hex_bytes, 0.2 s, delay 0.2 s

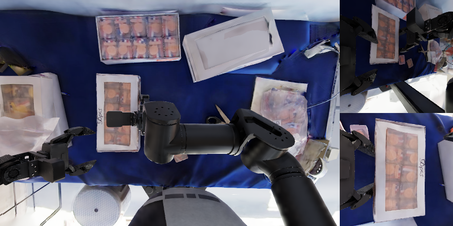R -112 772 -64, -26 96 0, 1 1 100, 92. L -252 655 -169, 58 82 0, 0 1 -100, 92. Camera 783, 0 100 -8, 100 0 0

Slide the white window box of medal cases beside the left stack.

8DB7E380C7EF8AF80F000800800800800800800000
